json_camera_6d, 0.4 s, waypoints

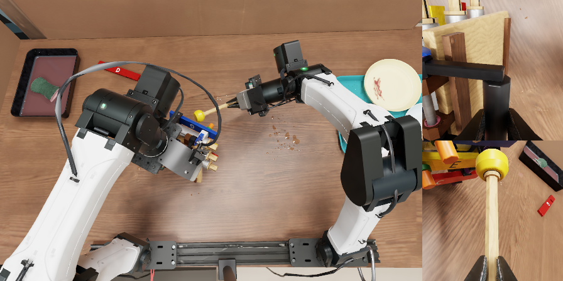R 56 -101 707, -87 19 45, -32 -92 -23, 9. L -101 27 575, 8 24 97, -47 87 -17, 17. Camera 795, -3 -32 -95
{"right": {"position": [0.056, -0.101, 0.707], "rotation": [-0.367, 0.348, -0.863, -0.322, -0.918, -0.233], "gripper": 0.009}, "left": {"position": [-0.101, 0.027, 0.575], "rotation": [0.881, 0.437, -0.183, -0.466, 0.868, -0.172], "gripper": 0.017}}

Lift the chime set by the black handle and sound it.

{"right": {"position": [0.048, -0.088, 0.701], "rotation": [-0.377, 0.344, -0.860, -0.318, -0.920, -0.229], "gripper": 0.000}, "left": {"position": [-0.101, 0.027, 0.575], "rotation": [0.881, 0.437, -0.183, -0.466, 0.868, -0.172], "gripper": 0.000}}
